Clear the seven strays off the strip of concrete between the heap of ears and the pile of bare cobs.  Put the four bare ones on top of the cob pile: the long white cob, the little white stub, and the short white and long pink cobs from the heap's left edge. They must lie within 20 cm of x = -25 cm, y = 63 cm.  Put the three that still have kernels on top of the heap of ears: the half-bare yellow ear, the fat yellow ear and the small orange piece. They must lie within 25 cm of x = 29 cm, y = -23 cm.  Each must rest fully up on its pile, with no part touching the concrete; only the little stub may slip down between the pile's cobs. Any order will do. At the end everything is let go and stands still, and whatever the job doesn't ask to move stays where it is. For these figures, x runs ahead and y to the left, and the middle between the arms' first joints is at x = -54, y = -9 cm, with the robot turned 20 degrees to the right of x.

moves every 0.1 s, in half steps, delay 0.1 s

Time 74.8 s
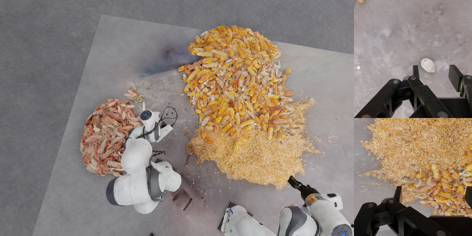C578 R662750220522589540413500549088e577703098 L471827294517597483427501432047e462678224

L487506516
L489506511
L494506507
L499504503
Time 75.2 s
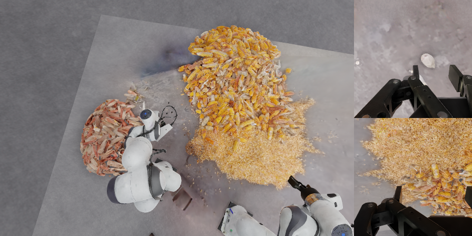C578 R662750220522589540413500549088e577703098 L469828295515597483427500432047e462678226

hold
hold
L504496499
L502496499
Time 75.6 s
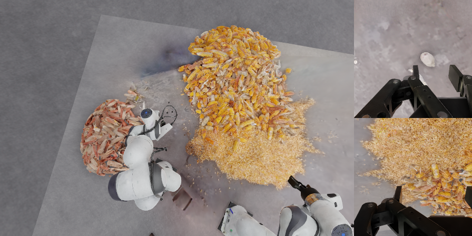C578 R662750220522589540413500549088e577703098 L469828296514597482427498432047e463678228

L502496499
L502496499
L502496499
L502496499
L502496499
L502496499
L502496499
L502496499
L502496499
L502496499
hold
L500498496
L500500494
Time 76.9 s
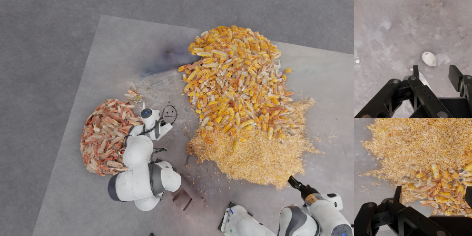C578 R662750220522589540413500549088e577703098 L469828296514598483427499432047e463678227

L500502494
L500502494
L500502496
hold
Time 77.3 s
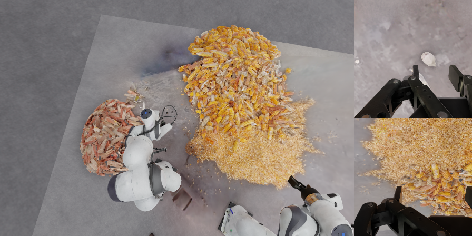C578 R662750220522589540413500549088e577703098 L469828296515597483427499432047e463678227

hold
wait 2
L502516499
L504532499
L504552499
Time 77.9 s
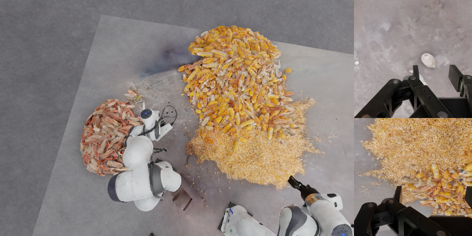C578 R662750220522589540413500549088e577703098 L470828295516597483427500432047e463678228

L502568499499498503500
L497576497498500505500
L490576496497500510500
L485566495496502512500
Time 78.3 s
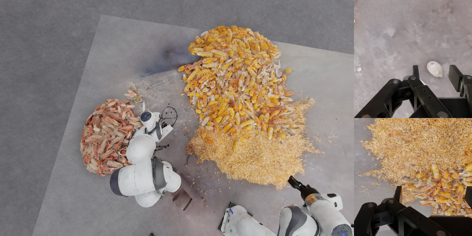C578 R662750220522589539413500549088e577703098 L473834294520597485428504431047e466678233

L483556494496502512500
L481540497497502510491
L482528503499502509491
L481520507499502509491
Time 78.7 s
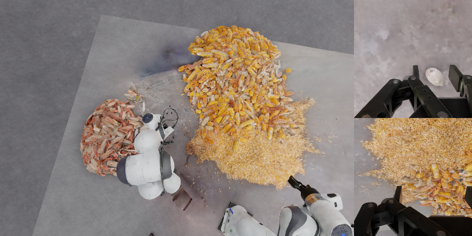C578 R662750220522589539413500549088e577703098 L473840292519597484428502431043e470678242

L482514509499502509500
L484514509499502509500
L484514509499502509500
L484514509499502509500
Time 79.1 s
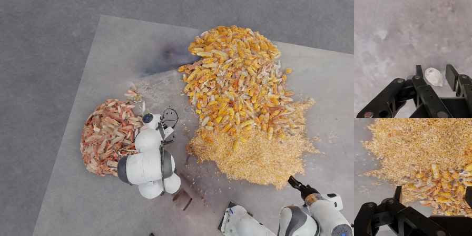C578 R662750220522589539413500549088e577703098 L473840292518597484428502431039e471679243

L486512508499500507500
L490508506
L495504504
L501500502500498500462
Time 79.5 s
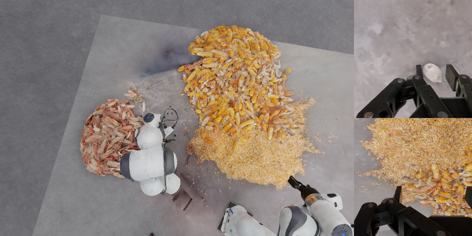C578 R662750220522589539413500549088e577703098 L471842293515597483427499432039e473679246

L504496499499498498462
L506494498501498497463
L506494498501498497477
L503478501501498497477
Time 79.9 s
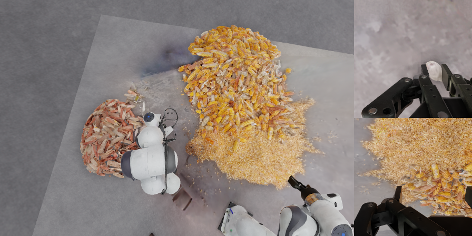C578 R662750220522589539413500549088e577703098 L470842294514598483427498432024e473679247

L500460504501498497477
L493428509
L488400513
L463372515506500493490
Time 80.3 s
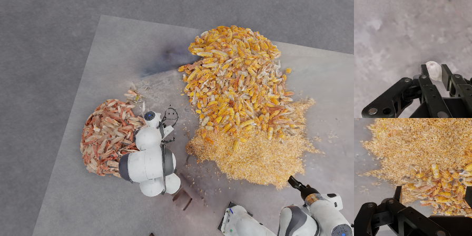C578 R662750220522589539413500549088e577703098 L470839294512597481427496432024e470679242

L441354515509502494490
L400360508512504497490
L369374501514504503490
L339408492513506506490
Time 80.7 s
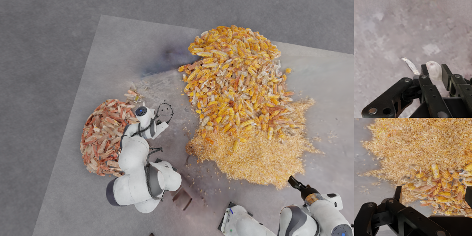C578 R662750220522589539413500549088e577703098 L461822298514597483427499431024e461678223

L323436483512510508490
L313464476510512509490
L308480474507512512490
L308488474505514513490
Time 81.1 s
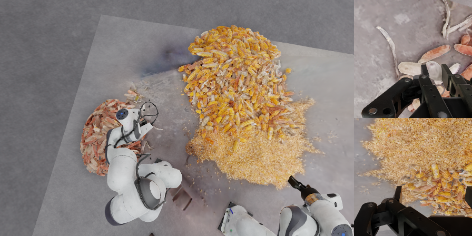C578 R662750220522589539413500549088e577703098 L436813297513599491427503432024e459680210

L302494474506514515490
L296500476504514516490
L292504476503514518490
L291506474499514518490
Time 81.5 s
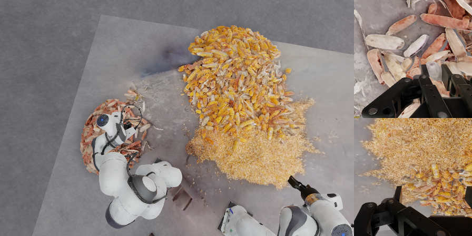C578 R662750220522589539413500549088e577703098 L410811294510599498424506435024e457680213

L297508478500512515490
L311514486497512514490
L318518487495512515490
L340530487490512517490
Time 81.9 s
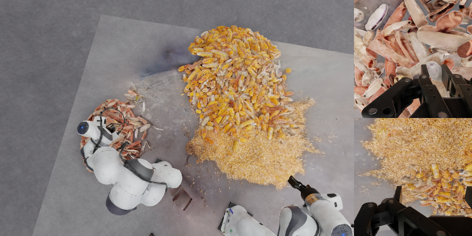C578 R662750220522589539413500549088e577703098 L384812291508600505423509437024e456680229

L360544483485510517490
L404558482484508513490
L441564481486506508490
L468554485491506504490
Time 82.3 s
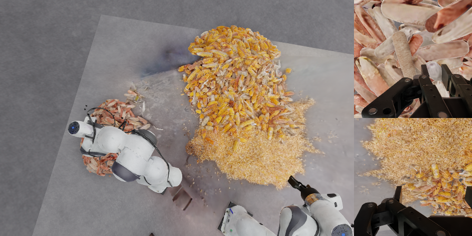C578 R662750220522589539413500549088e577703098 L367817291501600502421502439024e459684255

L480538489496506501490
L484526493
L486520493
L486518493
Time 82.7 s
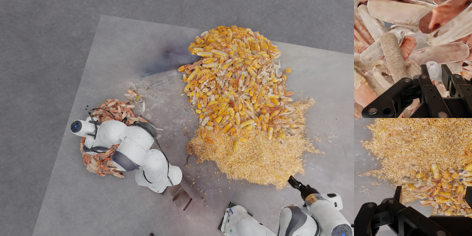C578 R662750220522589539413500549088e577703098 L365823291500600499420499440024e457688263

L488518492
L488518492
L488520492
L488518492
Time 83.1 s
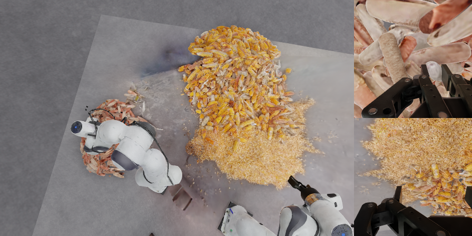C578 R662750220522589539413500549088e577703098 L365824291500600500420500440024e457688264

L488518492
L488514492
L488512492
L488510492
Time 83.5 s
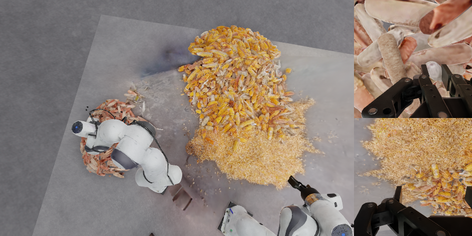C578 R662750220522589539413500549088e577703098 L365825291500600500420500440024e456689265

L488508492
L488508492
L488508492
L491508493
L493506494
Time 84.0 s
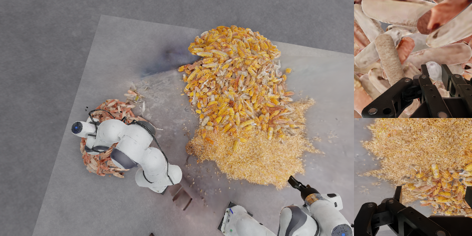C578 R662750220522589539413500549088e577703098 L364826290500600500420500441024e456689265

L497504499
hold
hold
hold
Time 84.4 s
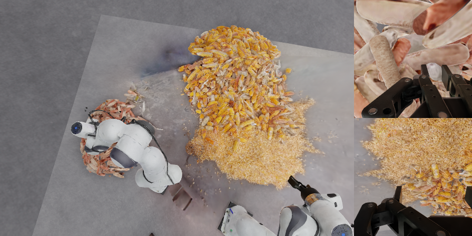C578 R662750220522589539413500549088e577703098 L363827289500600499419499441024e455690266

hold
hold
L502498499500498500516
L502496499500498500516
L502496499500498500516
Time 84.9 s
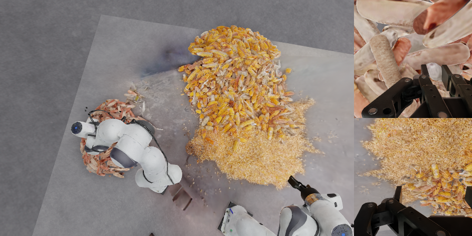C578 R662750220522589539413500549088e577703098 L363827290500600499419499441027e455690266

L502494499500498500510
L502470499
L502448499
L504408500
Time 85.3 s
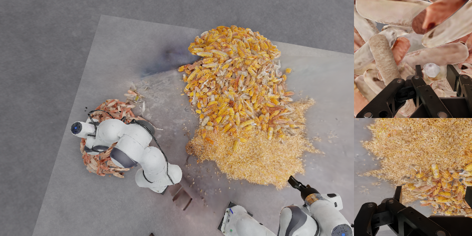C578 R662750220522589539413500549088e577703098 L362826289499600499419499441040e455690265

L512374502
L519354505502500495500
L526348505506500493500
L530370501507500491500
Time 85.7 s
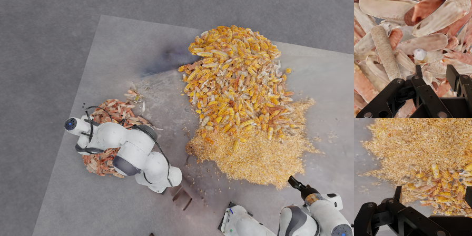C578 R662750220522589539413500549088e577703098 L360810289496600496419494441040e458685257

L530394501509500490500
L528434500510500492500
L523462499506500493500
L519482499
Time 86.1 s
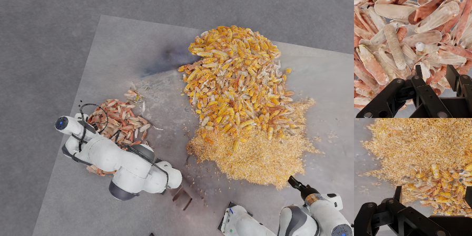C578 R662750220522589539413500549088e577703098 L361796290499600499419498441040e458679238

L516494496
L513498495
L511498496
L509498496
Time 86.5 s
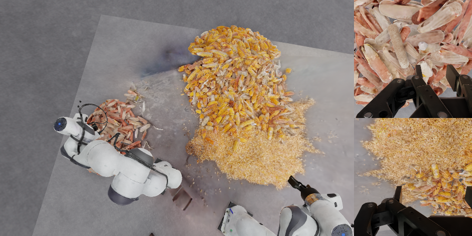C578 R662750220522589539413500549088e577703098 L362794290500600500419500441040e457679234

L507496497
L505496496
L504496499
hold
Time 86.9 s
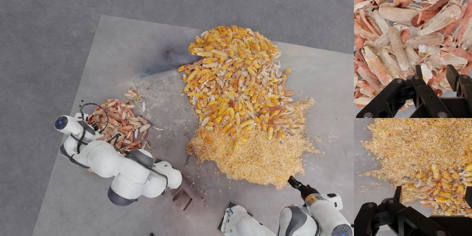C578 R662750220522589539413500549088e577703098 L363794290500600498419499441040e457679233

hold
hold
hold
hold
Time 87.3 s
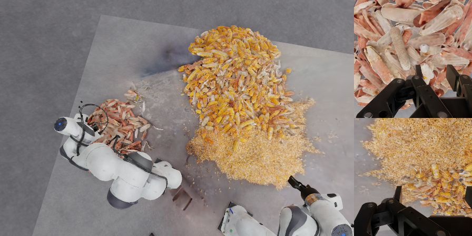C578 R662750220522589539413500549088e577703098 L364794290501600500419501441040e456679231

hold
hold
L497502497
L497502497
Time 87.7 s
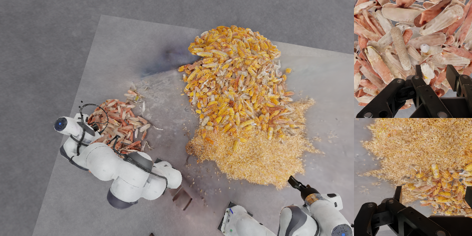C578 R662750220522589539413500549088e577703098 L364794290501600500419501441040e456679231

L497502497
L497502499
L497502499
L497502499
